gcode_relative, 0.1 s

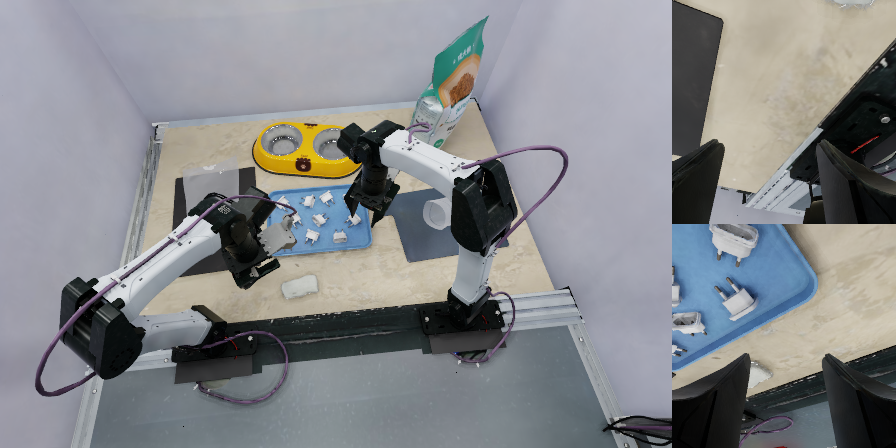R 253 -90 121, 0 0 -100, -58 -81 0, 54. L 138 217 111, 6 -4 -100, -91 -41 -4, 66. Camera -190 12 889, 49 -3 -87, -10 -99 -2

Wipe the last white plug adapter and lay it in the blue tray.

T1 G91 G1 X-0.7 Y-8.1 Z1.7 A0.0 B0.0 C-0.4 S54.7
T2 G91 G1 X22.0 Y15.5 Z5.7 A0.1 B0.1 C8.5 S66.2
